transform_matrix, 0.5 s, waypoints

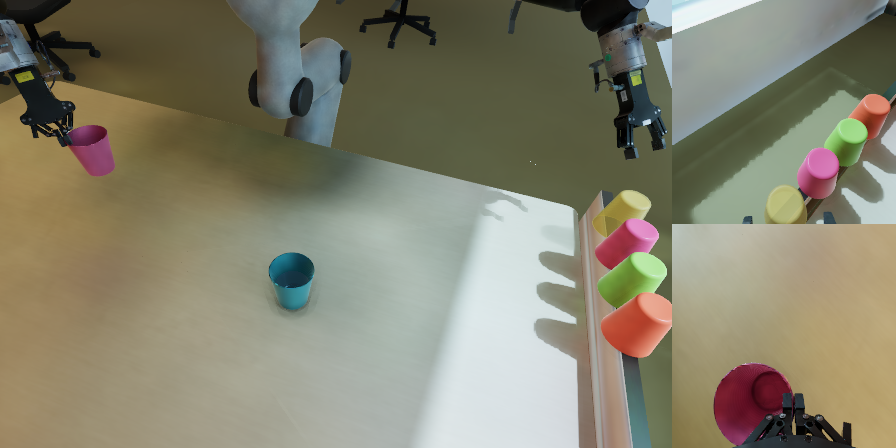R 467 -230 153, 23 46 -86, 76 -64 -14, 3. L 164 799 230, 51 51 -70, 71 -71 0, 69. Camera 919 454 619, -67 -19 -72, -33 94 5
right matrix: 0.606 0.760 0.234 0.467 0.618 -0.635 0.462 -0.230 0.501 -0.135 -0.855 0.153; gripper: 0.003
left matrix: 0.493 0.707 0.507 0.164 0.493 -0.707 0.507 0.799 0.717 0.000 -0.697 0.230; gripper: 0.069

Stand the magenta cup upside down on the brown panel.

right matrix: 0.538 0.840 0.074 0.436 0.456 -0.364 0.812 -0.074 0.709 -0.403 -0.578 0.154; gripper: 0.000
left matrix: 0.493 0.707 0.507 0.164 0.493 -0.707 0.507 0.800 0.717 0.000 -0.697 0.230
